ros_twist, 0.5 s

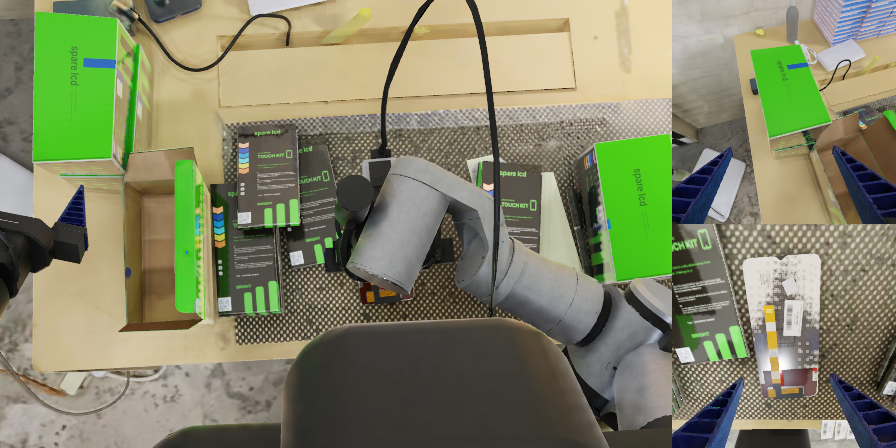R 251 -48 39, 5 3 -100, 3 -100 -3, 86. L 337 334 229, 77 -18 -61, -25 -97 -3, 103. Camera 133 20 1135, 15 -1 -99, -6 -100 0

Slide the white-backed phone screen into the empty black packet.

right_twist: {linear: {x: 0.001, y: -0.001, z: -0.007}, angular: {x: -0.02, y: -0.01, z: 0.01}}
right_gripper: {position: 0.088}
left_twist: {linear: {x: 0.000, y: 0.000, z: 0.000}, angular: {x: 0.00, y: 0.00, z: 0.00}}
left_gripper: {position: 0.103}
